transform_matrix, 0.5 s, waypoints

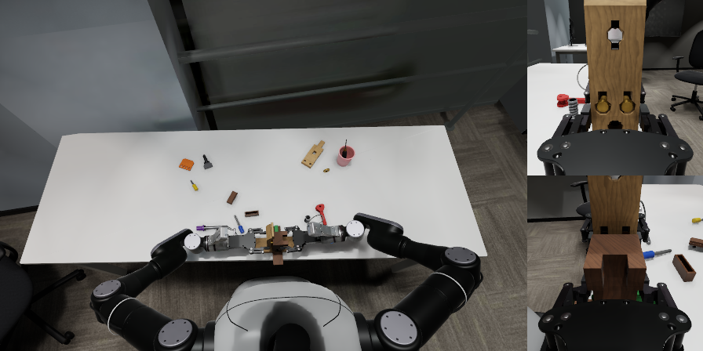R 304 -31 86, -1 97 -25, 100 1 0, 48. L 303 34 101, 0 -100 -1, -100 0 1, 48. Camera 59 29 1159, 43 0 -90, -5 -100 -2
right matrix: 0.003 1.000 -0.009 0.304 0.252 0.008 0.968 -0.031 0.968 -0.005 -0.252 0.086; gripper: 0.048
left matrix: 0.006 -1.000 0.003 0.303 -0.005 -0.003 -1.000 0.034 1.000 0.006 -0.005 0.101; gripper: 0.048

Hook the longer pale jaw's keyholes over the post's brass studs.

right matrix: 0.003 1.000 -0.009 0.304 0.252 0.008 0.968 -0.031 0.968 -0.005 -0.252 0.087; gripper: 0.005
left matrix: 0.007 -1.000 0.002 0.303 -0.001 -0.002 -1.000 0.025 1.000 0.007 -0.001 0.103; gripper: 0.005
